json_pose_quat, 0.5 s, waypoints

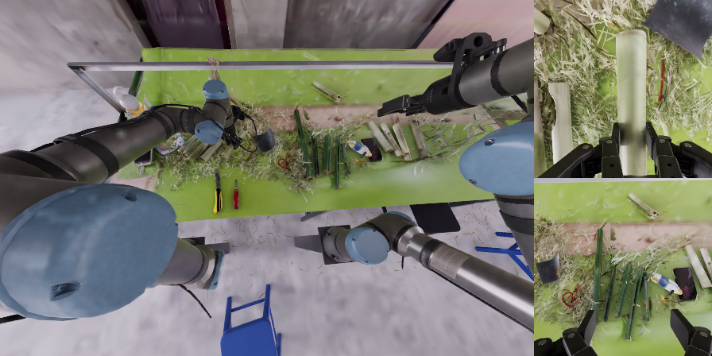R 373 -410 430, 50 -1 -87, 0 -100 1, 88. L 498 128 115, 2 -2 -100, -54 -84 1, 32. Camera 48 15 760, 38 -7 -92, -8 -100 4
{"right": {"position": [0.373, -0.410, 0.430], "rotation": [0.004, 0.966, 0.000, 0.258], "gripper": 0.088}, "left": {"position": [0.498, 0.128, 0.115], "rotation": [0.007, 0.960, -0.280, 0.013], "gripper": 0.032}}

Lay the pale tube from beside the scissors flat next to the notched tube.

{"left": {"position": [0.505, 0.203, 0.044], "rotation": [0.006, 0.961, -0.276, 0.018], "gripper": 0.000}}
